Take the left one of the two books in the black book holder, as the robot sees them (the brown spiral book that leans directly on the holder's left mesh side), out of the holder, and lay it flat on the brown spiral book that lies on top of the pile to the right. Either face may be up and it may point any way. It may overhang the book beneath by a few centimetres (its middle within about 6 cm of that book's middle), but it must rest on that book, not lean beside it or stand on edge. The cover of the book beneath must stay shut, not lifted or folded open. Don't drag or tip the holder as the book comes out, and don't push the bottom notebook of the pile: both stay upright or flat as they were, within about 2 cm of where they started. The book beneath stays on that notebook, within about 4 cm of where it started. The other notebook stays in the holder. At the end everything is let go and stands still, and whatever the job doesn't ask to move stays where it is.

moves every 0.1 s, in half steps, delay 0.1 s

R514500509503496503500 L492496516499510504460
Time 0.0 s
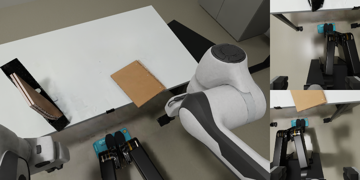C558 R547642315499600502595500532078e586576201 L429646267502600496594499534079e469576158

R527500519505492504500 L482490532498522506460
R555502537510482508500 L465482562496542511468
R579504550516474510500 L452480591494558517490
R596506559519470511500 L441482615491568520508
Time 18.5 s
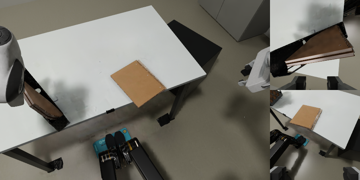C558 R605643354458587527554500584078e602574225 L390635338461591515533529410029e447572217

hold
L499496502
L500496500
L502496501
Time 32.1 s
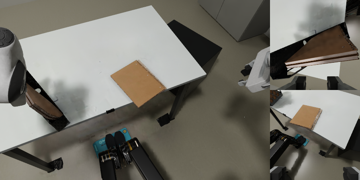C558 R605643354458587527554500584078e602574225 L390637340460590516534530411029e446573219

L484566537
L485544529
L488522521
L489508517
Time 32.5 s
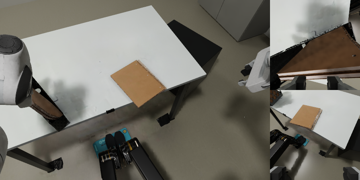C558 R605643354458587527554500584078e602574225 L389646343461591515534530411029e445575224

L490502516
L490502516
L490502516
L490502516
L491504514
L493506512
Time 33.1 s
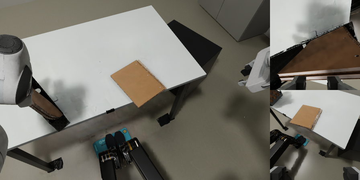C558 R605643354458587527554500584078e602574225 L389646344461591516534530411029e445575225

L495506507
L499502504
hold
L501496496
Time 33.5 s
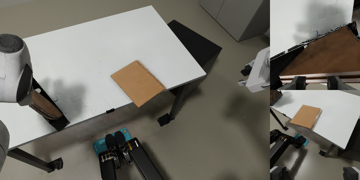C558 R605643354458587527554500584078e602574225 L388647346461591516534530411029e444576227

L502496494
L502498494
L502498494
L502498494
L502498494
L504498495
L504498495
L504498495
L504498495
L504496495
L503496497
L503498497
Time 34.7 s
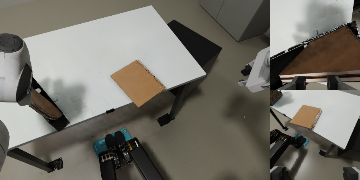C558 R605643354458587527554500584078e602574225 L388647346460591515534530411029e444576227

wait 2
L500502496
L500502496
L501508498
L504512500
L504518500
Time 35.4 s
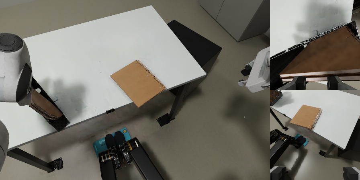C558 R605643354458587527554500584078e602574225 L388647345460591515534530411029e444576226

L504520501
L504522500
L505522498
L504516500
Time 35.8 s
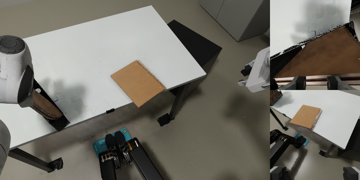C558 R605643354458587527554500584078e602574225 L389649344461591514534528410029e444576226

L503510503
L503510503
L503510503
L503510503
L503510503
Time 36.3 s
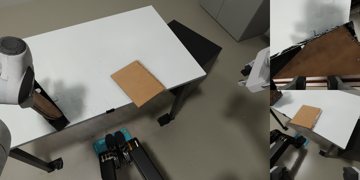C558 R605643354458587527554500584078e602574225 L389649344460591514534528410029e444576226

L501512503
L502512501
L502512501
L502512501
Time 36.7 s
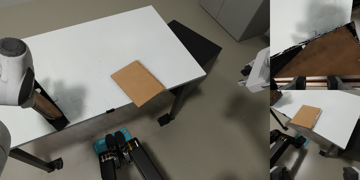C558 R605643354458587527554500584078e602574225 L389649344460590515534530411029e445576226

L502512501
L502512501
L507514505501498498500
L512516509501496498500
L519516513504490495500
L525516518507486494500
L524516515512476491500
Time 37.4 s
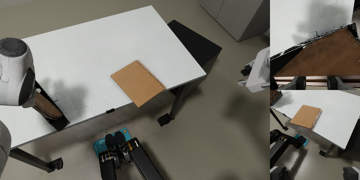C558 R605643354458587527554500584078e602574225 L390649345460590516536532412029e445576226

L520516514515468488500
L511516506519456483500
L503516499522448480500
L499518491528438476500
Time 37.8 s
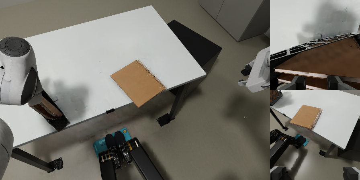C558 R605643354458587527554500584078e602574225 L391648346460590518551538423029e445576226

L498518489531432473500
L498520482534428470500
L497520480536424466500
L498522478537422463500
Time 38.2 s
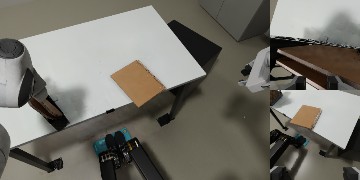C558 R605643354458587527554500584078e602574225 L390648345463591520577542453029e445575224

L498524476537422463500
L501526473535420462500
L501528473533420461500
L506530472532422460500
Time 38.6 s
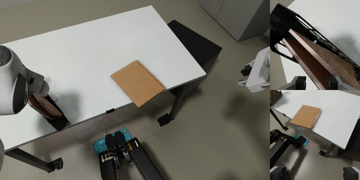C558 R605643354458587527554500584078e602574225 L389649341468592525594533497029e445574221

L508532473530424458500
L512534474526428458500
L513536475523430460500
L511540487518440462500
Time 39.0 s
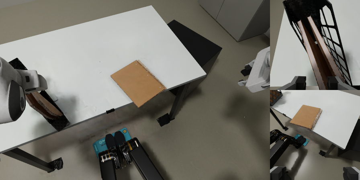C558 R605643354458587527554500584078e602574225 L389650338475592529591513538029e446573218

L508538503517448466500
L500524517513462475500
L493514525509474482500
L490506526507486488500
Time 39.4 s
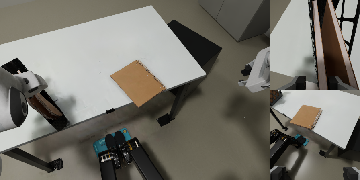C558 R605643354458587527554500584078e602574225 L391656335481594530579497561029e446572218

L490504528505492491500
L490500528504496495500
L490498526
L490498526
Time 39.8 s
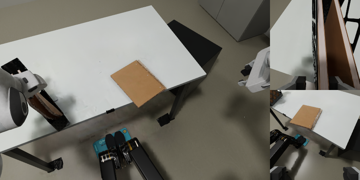C558 R605643354458587527554500584078e602574225 L390657335482594530576494564029e445573218

L490498526
L490498526
L492498523
L494500515
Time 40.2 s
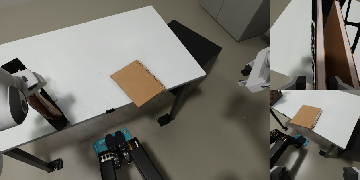C558 R605643354458587527554500584078e602574225 L390657337483594531575492565029e445573219

L498500506
hold
L502498494
L503496492
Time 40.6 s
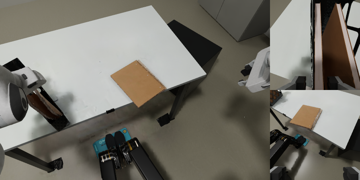C558 R605643354458587527554500584078e602574225 L389657339483593531575492565029e444574222

L505496493
L505496493
L505496493
L505496493
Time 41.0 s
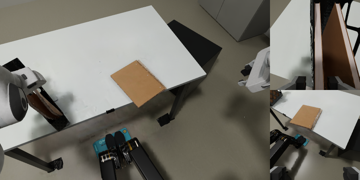C558 R605643354458587527554500584078e602574225 L389657339483593531576492564029e444574221

L503496492
L503496492
L502496494
L502498494
L501498496
L501500496
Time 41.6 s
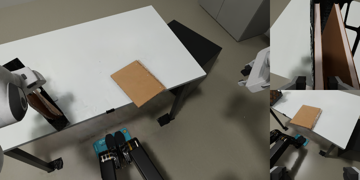C558 R605643354458587527554500584078e602574225 L389657339483594531576492564029e444574221

L501502496
L501504496
L501504496
L504504500
L506502502
L506500502500502500471
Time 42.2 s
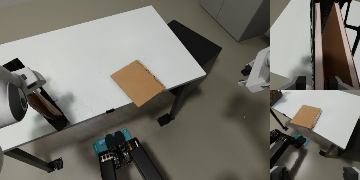C558 R605643354458587527554500584078e602574225 L389657339483594531576492564029e444574221

L505500504500502500471
L503500503500500500484
L501500503500500500489
L501500503500500500489
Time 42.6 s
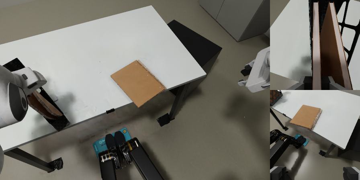C558 R605643354458587527554500584078e602574225 L390657339484594531576492564011e445574221

L501500503500500500488
L504480501499502502490
L506462500498502506490
L513424499496504511490
L516388497495504519490
L518342496497504526490
L521314495500502530490
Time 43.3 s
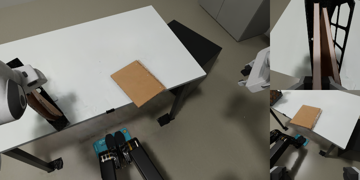C558 R605643354458587527554500584078e602574225 L392650337481594528579497561012e446572217

L533306480504500529490
L544310467509498529490
L571354434510496525490
L594394407510494521490
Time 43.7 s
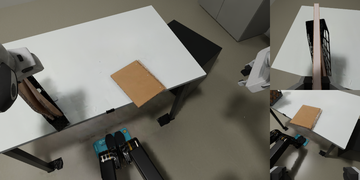C558 R605643354458587527554500584078e602574225 L398624334471591530581506558012e450569205

L608416391510496521490
L614422380510500521490
L609400389511506528490
L600376402514510533490
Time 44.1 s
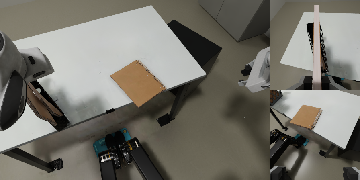C558 R605643354458587527554500584078e602574225 L415610320465588532582512557012e456568187

L598376430516518544490
L601384452515524552490
L606430479514530561490
L610470498513536564490
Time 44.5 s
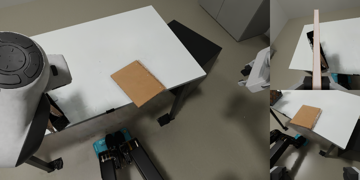C558 R605643354458587527554500584078e602574225 L431594309452578541584527547012e462571170

L608510514512538566490
L607534527512540566490
L609550534513540564490
L610554536513542562490
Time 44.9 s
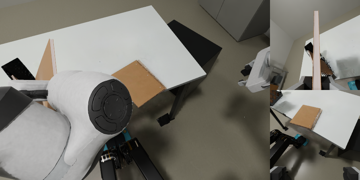C558 R605643354458587527554500584078e602574225 L449596310439559553578554531012e466573165

L611556541514542561490
L611558547513542558490
L613560557512540555490
L618564567510540553490
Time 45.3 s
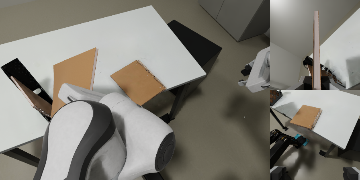C558 R605643354458587527554500584078e602574225 L466608314436537567561577517012e471573166

L624570580509540550490
L628574587508540548490
L628578594509538544490
L629576603511536540490
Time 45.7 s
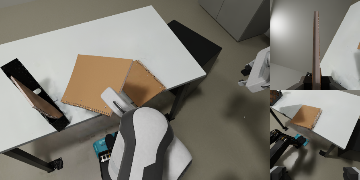C558 R605643354458587527554500584078e602574225 L483622320442517580537592507012e475572176

L627582613510534536490
L624590620508532531490
L613608627507528522490
L603622632505526517490
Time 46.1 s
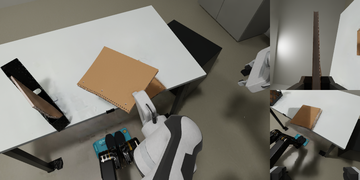C558 R605643354458587527554500584078e602574225 L500636329454501589512599505012e471570200

L588642632502520511490
L580656631501516513490
L569664625502512511490
L560668620504512512490
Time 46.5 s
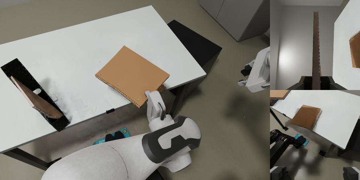C558 R605643354458587527554500584078e602574225 L511656342465497594502600504012e461580233

L553668611505510510490
L545666604507508509490
L538648588508506507490
L534632576509504505490
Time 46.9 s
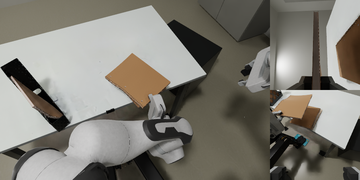C558 R605643354458587527554500584078e602574225 L516682354470497595496600502012e462598255

L529602560509504503490
L524578549512504502490
L522552538512504502490e542560524
L521534531513504500490e544544514
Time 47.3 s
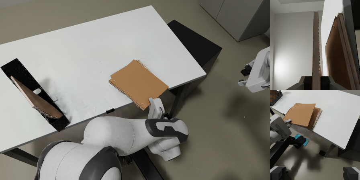C558 R605643354458587527554500584078e602574225 L517700359470497595494600501012e466612264

L520516527513504499490
L520506522512504496490
L516500521510504495490
L512502519510504495490
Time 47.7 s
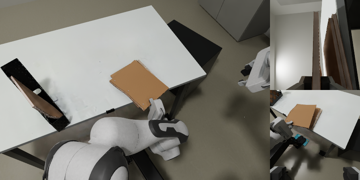C558 R605643354458587527554500584078e602574225 L518703361470496595492600502012e469615265

L510502519510504495490
L510502519510504495490
L513504516508504495490
L513504511506504496490
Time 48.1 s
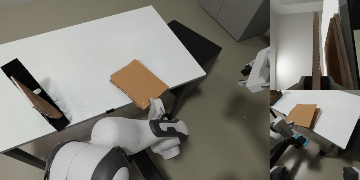C558 R605643354458587527554500584078e602574225 L518702362470494595493600504012e470615265

L510504508
L503502503
hold
L496498499
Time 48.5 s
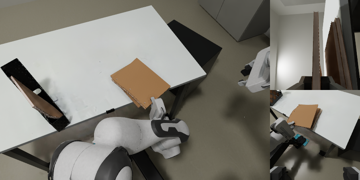C558 R605643354458587527554500584078e602574225 L520703363472493596495600506012e471617265

L496496499
L497496497
L497496497
L497496497
L497496497
L497496497
L499496497
L499498497
L499498497
L499498497
L499498497
L499498497
L499498497
L499498497
L500510496
L500524496
L499532497
L500538500
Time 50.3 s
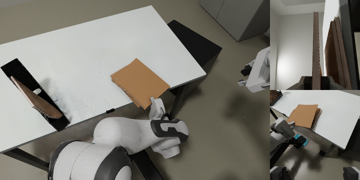C558 R605643354458587527554500584078e602574225 L519704363472493596495600506012e471617265

L499538502502500501514e526524505
L499536504502498501506e529522502
L500528504502498501523
L506524507503498499515
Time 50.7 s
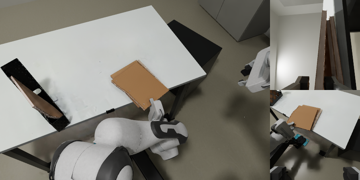C558 R605643354458587527554500584078e602574225 L519707362472493596494600506022e471618266

L508522507501498498526
L505520508501498498515
L505522508499498497510
L505522508
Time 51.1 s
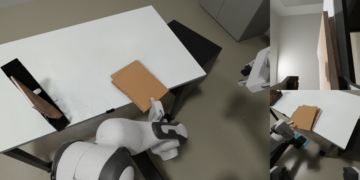C558 R605643354458587527554500584078e602574225 L519707362473492596494600507050e472618266

L506522507
L504522506
L506520489
L509514476
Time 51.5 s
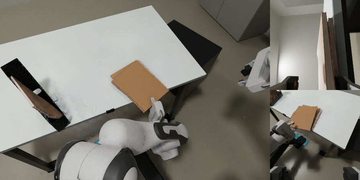C558 R605643354458587527554500584078e602574225 L519708363472491596494600508050e474619266

L515504448
L519496424e522470480
L518490415e521462478
L515482414
